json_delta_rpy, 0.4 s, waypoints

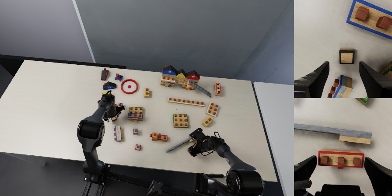R 189 -247 46, 20 16 -97, 60 -80 -1, 97. L 316 282 44, -5 2 -100, 59 -81 -4, 56. Camera -120 43 1056, 51 3 -86, 10 -99 3

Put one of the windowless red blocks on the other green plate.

{"right": {"position": {"x": 0.1, "y": -0.2, "z": 0.1}, "grip": 1.00}, "left": {"position": {"x": 6.1, "y": -0.9, "z": 8.4}, "rotation": {"roll": -1.3, "pitch": -1.1, "yaw": 0.5}, "grip": 0.57}}
